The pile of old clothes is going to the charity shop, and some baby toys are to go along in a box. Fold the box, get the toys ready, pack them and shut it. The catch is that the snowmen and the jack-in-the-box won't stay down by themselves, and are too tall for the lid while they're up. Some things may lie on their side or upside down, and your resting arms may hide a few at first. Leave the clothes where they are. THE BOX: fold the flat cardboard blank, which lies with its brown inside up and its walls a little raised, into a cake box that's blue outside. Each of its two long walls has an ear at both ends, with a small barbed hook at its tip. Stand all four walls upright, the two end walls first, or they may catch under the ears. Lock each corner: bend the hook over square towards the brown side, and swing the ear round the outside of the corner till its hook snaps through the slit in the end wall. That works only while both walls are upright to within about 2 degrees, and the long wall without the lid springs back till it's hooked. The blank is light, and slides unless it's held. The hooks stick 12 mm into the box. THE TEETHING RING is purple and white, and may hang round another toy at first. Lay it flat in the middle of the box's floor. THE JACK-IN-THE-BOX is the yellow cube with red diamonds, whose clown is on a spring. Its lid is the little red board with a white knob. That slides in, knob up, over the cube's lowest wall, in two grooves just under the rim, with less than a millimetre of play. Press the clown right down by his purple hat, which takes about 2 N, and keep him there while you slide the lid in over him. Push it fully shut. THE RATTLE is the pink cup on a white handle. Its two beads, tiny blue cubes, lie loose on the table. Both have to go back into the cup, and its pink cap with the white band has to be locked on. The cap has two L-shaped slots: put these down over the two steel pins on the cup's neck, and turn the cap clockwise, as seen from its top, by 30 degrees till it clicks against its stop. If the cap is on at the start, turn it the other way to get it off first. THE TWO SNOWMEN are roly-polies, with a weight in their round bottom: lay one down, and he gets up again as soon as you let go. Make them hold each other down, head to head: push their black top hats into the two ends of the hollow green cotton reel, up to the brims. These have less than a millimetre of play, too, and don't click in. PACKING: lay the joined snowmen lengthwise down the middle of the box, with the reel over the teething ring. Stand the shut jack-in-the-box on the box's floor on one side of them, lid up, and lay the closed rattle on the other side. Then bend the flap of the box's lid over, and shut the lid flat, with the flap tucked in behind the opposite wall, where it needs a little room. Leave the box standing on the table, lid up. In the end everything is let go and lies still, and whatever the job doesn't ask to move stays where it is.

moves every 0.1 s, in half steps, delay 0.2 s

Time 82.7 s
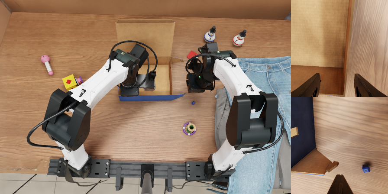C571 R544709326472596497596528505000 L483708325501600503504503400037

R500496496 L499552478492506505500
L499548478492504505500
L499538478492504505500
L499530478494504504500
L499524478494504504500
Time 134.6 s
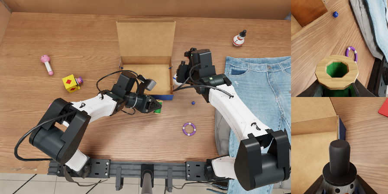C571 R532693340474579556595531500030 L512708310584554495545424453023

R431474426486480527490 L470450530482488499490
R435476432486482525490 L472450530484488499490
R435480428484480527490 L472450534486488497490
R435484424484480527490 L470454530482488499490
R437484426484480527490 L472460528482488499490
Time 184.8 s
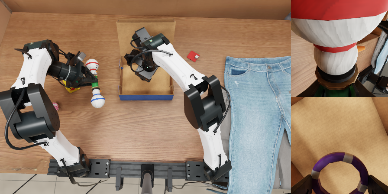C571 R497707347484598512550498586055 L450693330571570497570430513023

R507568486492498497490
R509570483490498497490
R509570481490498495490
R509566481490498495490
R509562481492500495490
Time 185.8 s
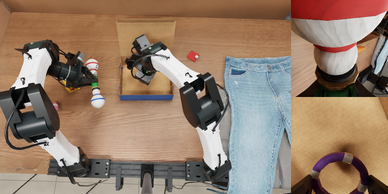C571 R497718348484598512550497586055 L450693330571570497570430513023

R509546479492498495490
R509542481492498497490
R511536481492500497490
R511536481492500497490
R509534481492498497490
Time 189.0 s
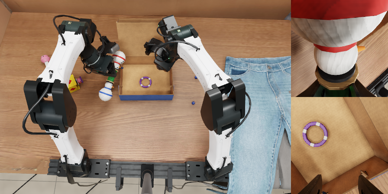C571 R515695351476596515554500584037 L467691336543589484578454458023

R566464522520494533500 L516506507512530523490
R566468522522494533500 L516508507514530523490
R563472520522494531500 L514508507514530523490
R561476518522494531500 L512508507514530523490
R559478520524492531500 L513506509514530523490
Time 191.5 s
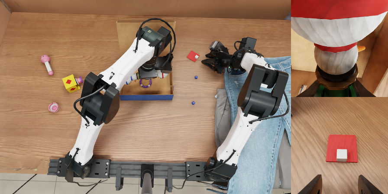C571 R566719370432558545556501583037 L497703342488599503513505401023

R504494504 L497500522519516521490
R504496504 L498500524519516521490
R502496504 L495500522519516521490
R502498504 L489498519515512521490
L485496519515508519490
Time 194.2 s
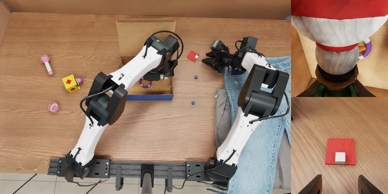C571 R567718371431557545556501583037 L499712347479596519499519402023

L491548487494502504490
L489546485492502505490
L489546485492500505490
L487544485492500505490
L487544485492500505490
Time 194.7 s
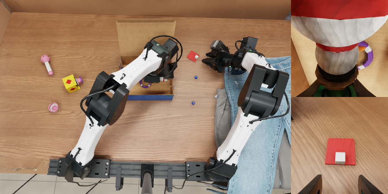C571 R567718371431557545556501583037 L500716348480596520498520402023

L487544485492500507490
L489544485490500507490
L489546485492500507490
L489544485492500505490
L487538485492500505490
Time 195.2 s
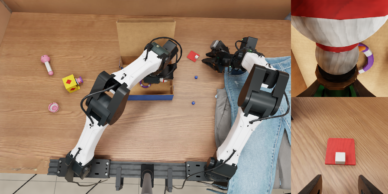C571 R567718371431557545556501583037 L499718347480596520498520402023

L487534485492500507490
L487532485492500505490
L487532485492500505490
L487532485492500507490
L489526487492500505490
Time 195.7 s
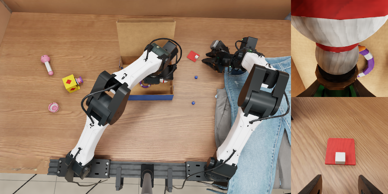C571 R567718371431557545556501583037 L499720347480596520498520402023

L493520492494500502490
L496510494
L498506498
L498506498
L498506498
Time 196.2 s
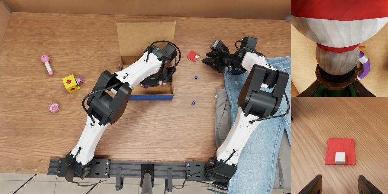C571 R567718371431557545556501583037 L498722346478596518498518402023

L500506496
L500506496
L500506498
L500506498
L500504498
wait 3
L502500500500500500514
L502498500500500500514
L502498500500500500510
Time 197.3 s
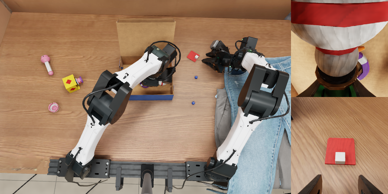C571 R567718371431557545556501583037 L498723346478596517497517401025

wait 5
L502498504
L502498504
L502498504
L502496504
L502496504
hold
hold
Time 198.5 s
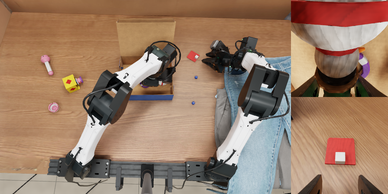C571 R567718371431557545556501583037 L499723346478596517497517402036

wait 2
L502472498
L504444496
L508422499
L514410501506500496500
L516402501506500496500
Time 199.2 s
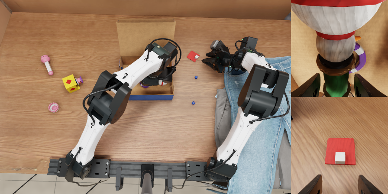C571 R567718371431557545556501583037 L498717345476596515497514401036

L518396501508500493500
L490410503506494498540
L458430503502490502540
L440442502500486506519
L422444509502482506500
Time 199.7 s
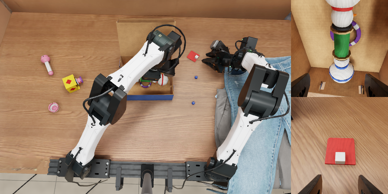C571 R567718371431557545556501583037 L497702343474596512497512401076

L413442516505480508500
L411442512507482508500
L410446510507482510500
L408452504505482510500
L404464498501482514500
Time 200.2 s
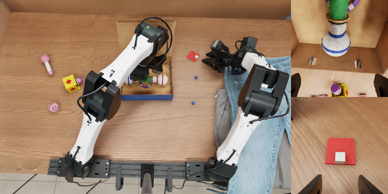C571 R567718371431557545556501583037 L482698345466594504507507400076

L400476497499482514500
L400482497499482516500
L401482494499484514500
L401482494501484516500
L401482494501484516500
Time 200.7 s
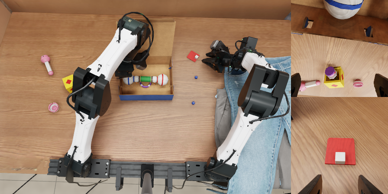C571 R567718371431557545556501583037 L464699345458590494519502402076

L404484496501484516500
L404490496501484516500
L404496496499486516500
L408502496499486516500
L412512496499488516500
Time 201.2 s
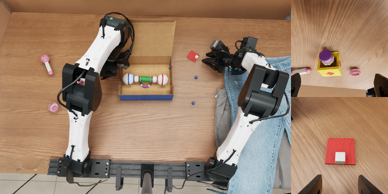C571 R567718371431557545556501583037 L446701345451586484530500405076

L413522494495488516500
L419528493493490516500
L439524494495494512500
L449532491493496512500
L457532489491496511500
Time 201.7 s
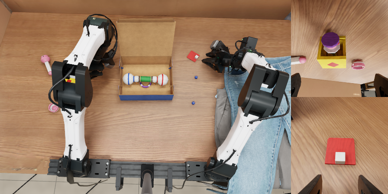C571 R567718371431557545556501583037 L432705346447582479539502408076

L457532489491496511500
L459530489491496509500
L465526488493498509500
L469522490495498508500
L471520490495498508500
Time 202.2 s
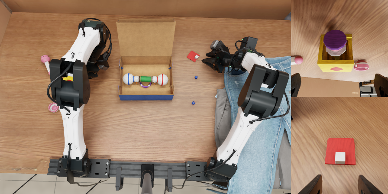C571 R567718371431557545556501583037 L426709346445580476542501409076

L471520488492498507500
L471520488492498507500
L473520488492498507500
L479516487494500506500
L483512489494500506500
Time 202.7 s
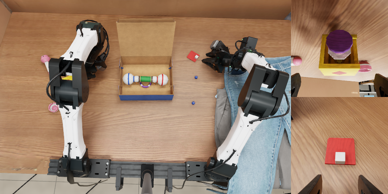C571 R567718371431557545556501583037 L423712346444579474543501410076

L485508489494500504500
L487508489494500504500
L487506489496500504500
L487506489496500504500
L487504491
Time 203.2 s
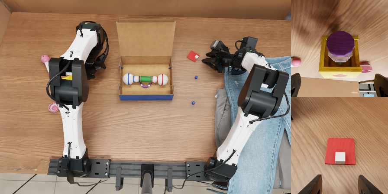C571 R567718371431557545556501583037 L423713346443578473543501410076

L492500497
L496500498
hold
hold
hold
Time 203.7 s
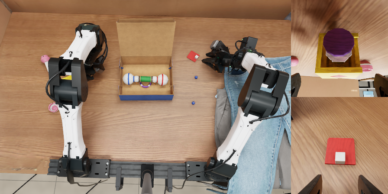C571 R567718371431557545556501583037 L421714344442576472544500410076

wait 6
R485508509502504498500 L488512495
R475516516 L477524489502500500500
R471524510498506500500 L473522484
R460530503492504503500 L473510486
R462534498488502505500 L480500493
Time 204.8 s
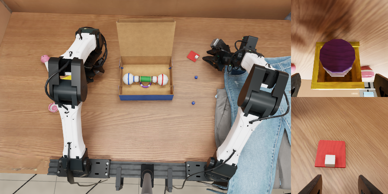C571 R567718375434556550557494582037 L419720342442576471544499410076

R468534496488502505500 L484494499506502502500
R474532498490502503500 L486490501508502501500
R476524500492502503500 L486488503508502501500
R478520495492502503500 L488484503506500500500
R478520497494500502500 L488484503
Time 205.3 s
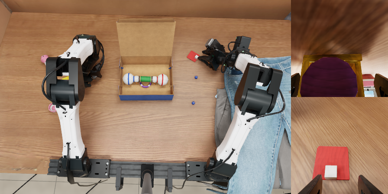C571 R563721377434556550558496581037 L415724340442576471543499410076

R478522497 L488486503506500500500
R476524498494500502500 L490488503506500502500
R478518497494500502500 L492484505506500502500
R482514495494500502500 L494480506506500502500
R486512495 L496480506506500500500
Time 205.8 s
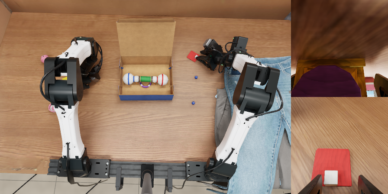C571 R561723377434556550558496581037 L414726340442576471543499410076

R486512495 L496480506506500500500
R486510495 L497480508508500499500
R486510495 L499480508508500499500
R488510495496500500494 L498482506506500500494
R491510493496500500494 L500488504504500500494
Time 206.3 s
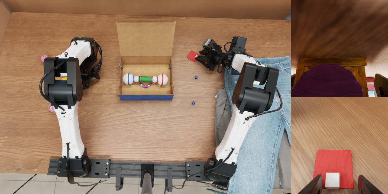C571 R560723377434556549558497581037 L414725340442576472543499410076

R497508492496500500488 L500496500500500500488
R500506496498500500488 L500500500500500500488
R500502498500500500488 L500500500500500500488
R500502498500500500489 L500500500500500500488
R500500498500500500491 L500500500500500500488
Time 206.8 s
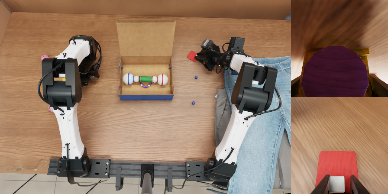C571 R559724377433557549558499581017 L413723341442577473543501410057

R500498500500500500493 L500500500500500500488
R500498500500500500495 L500500500500500500494
R500498500500500500495 L500500500500500500494
R500500500500500500504 L500500500500500500494
L500500500500500500504
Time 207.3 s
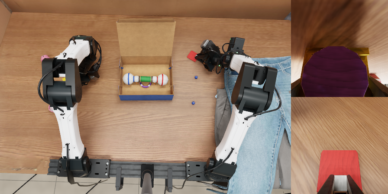C571 R559724377433557548558499581013 L413723341442577473543501410054

hold
hold
L504466496
L509432491502498498500
L527426484517490491500
L543436487537482484500
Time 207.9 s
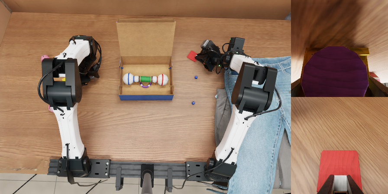C571 R559724377433557548558499581013 L413720338442576470543498410054

L560458472540476475500
L570478459538474471500
L579492455536474470500
L583494455536474470500
L583496456536472468500
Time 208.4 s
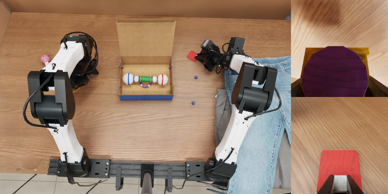C571 R559724377433557548558499581013 L419709333452586484553514416054

L581498457536472468500
L581500457536470468500
L581502457536470466500
L579502457536470466500
L579504455534470466500
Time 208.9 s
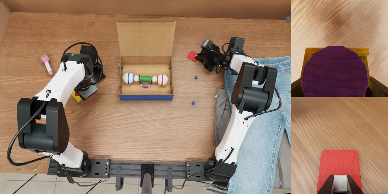C571 R559724377433557548558499581013 L433707324470595505569525432054

L579504455532470466500
L577506455532470466500
L575506455532470466500
L573506455532470466500
L571508455532468466500
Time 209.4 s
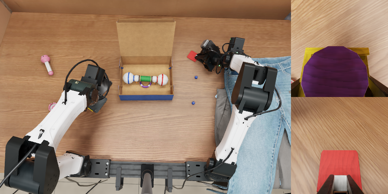C571 R559724377433557548558499581013 L446707315485595528583528451054

L569508455532468466500
L565510456532466468500
L557510458532462470500
L552512463532460472500
L548512465534458472500
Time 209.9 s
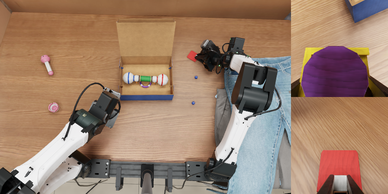C571 R559724377433557548558499581013 L462708305500587550592519466054

L544516467538456471500
L542516467540454469500
L531524476536456474500
L519528485533458478500
L506518496525466482500
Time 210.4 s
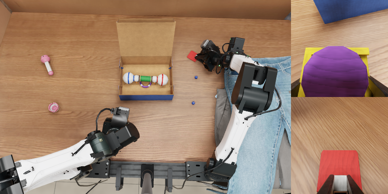C571 R559724377433557548558499581013 L474712295506574567598508483054

L498518504519476489500
L497520508514484493500
L494526504508492501500
L492526501506496504500
L494524500504498506500
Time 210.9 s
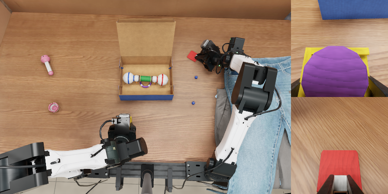C571 R559724377433557548558499581013 L476717295502568574600500497054

L494520498504498506500
L496518498504500506500
L496516500504500506500
L496516500504500506500
L494518500505500508500
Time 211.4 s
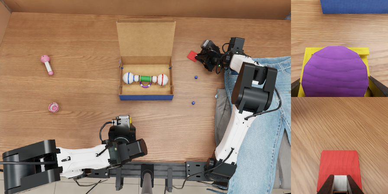C571 R559724377433557548558499581013 L476720295502567574600499498054

L494514500505500508500
L494508498505500508500
L494506498502500506500
L494506498502500506500
L494506498502500506500
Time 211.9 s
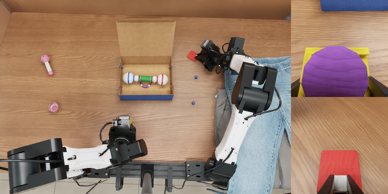C571 R559724377433557548558499581013 L476722295502567574600499498054

L496504500502500506500
L496504498502500506500
L498504498
L498504498
hold
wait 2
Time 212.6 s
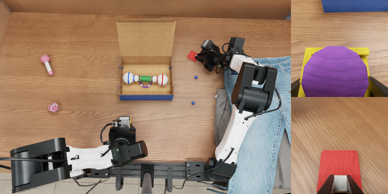C571 R559724377433557548558499581013 L475722295500565576600501499054

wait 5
L502500500498500500516
L502498500498500500516
L506494502500500498510
L508490503
L510490503
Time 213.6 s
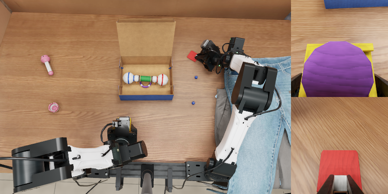C571 R559724377433557548558499581013 L474723294499567575600504498069

L510490505
L510488505
L508490505
L510490503
L510490503
L508490503
L506492504
L502494504
L502496502
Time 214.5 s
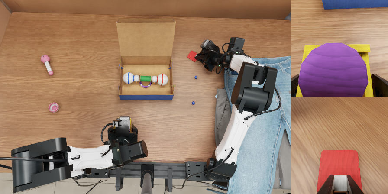C571 R559724377433557548558499581013 L475723295500566575600502498069

L502496502
hold
hold
hold
hold
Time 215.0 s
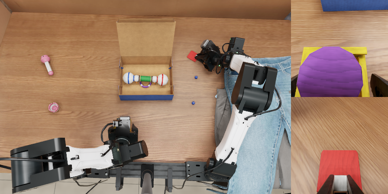C571 R559724377433557548558499581013 L475722295500566575600502498069

R497464490 L499480490
R493430478500498500500 L499460482
R483418457502496500500 L505450480502500494500
R479410449510492497500 L511454481501498490500
R474414442514490497500 L507462482501496492500
R477434459514490497500 L505476488499496492500
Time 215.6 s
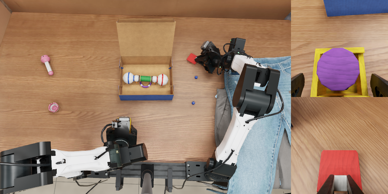C571 R557719369432559545558505581013 L474715292499566575600505497069

R475440458514490497500 L502482474491498487494
R470442446512488499500 L497488456483502485494
R464434434512486499500 L500490440475504480488
R471436456514488499500 L507498449477500481488
R469440456514488499500 L507500457475500482488
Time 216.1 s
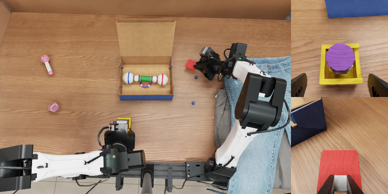C571 R552712356431560542554504584013 L474709286504569573600500494059

R464446444512486501500 L502500462471500484488
R457444431510484501500 L499496460467504482488
R467448452514486501500 L504500466473504486488
R465450454514486501500 L502502474471506490488
R460456444512484503500 L499502480469508492488
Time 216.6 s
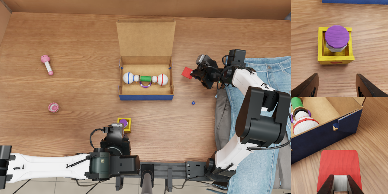C571 R547707346430560538550503587013 L474707281513576564599488494038

R451456431510482503500 L499498480467510490488
R461458450512486503500 L501500480472512494488
R461460450514486503500 L501502482472514494489
R456466443512484503500 L501500484469516492491
R447466431510482503500 L501496486467518490493
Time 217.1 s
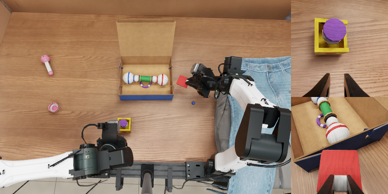C571 R540703333427560534543501590013 L474705279523583552597476495012

R459466451510486503500 L507498482472518494495
R461470450510486503500 L509498481469522492500
R456474443508486503500 L509496485467520488500
R447474431506482504500 L509490489467522484500
R461476450506488504500 L515492483473524486500
